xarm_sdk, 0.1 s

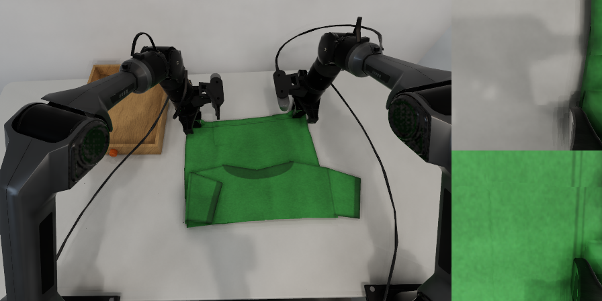R 465 -169 17, 7 16 -99, 100 4 7, 12. L 451 93 17, 6 -15 -99, -100 -4 -6, 13. Camera 17 6 621, 49 2 -87, -3 -100 -4
right.set_servo_cartesian([465.2, -169.3, 16.8, 175.8, -9.0, 92.8])
right.set_gripper_position(99)
left.set_servo_cartesian([450.6, 93.4, 16.5, -176.7, -8.5, -88.1])
left.set_gripper_position(113)

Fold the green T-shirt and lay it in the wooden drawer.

right.set_servo_cartesian([470.0, -168.7, 73.4, 167.0, -8.8, 93.7])
right.set_gripper_position(0)
left.set_servo_cartesian([460.9, 99.2, 64.2, -167.7, -8.0, -89.8])
left.set_gripper_position(0)
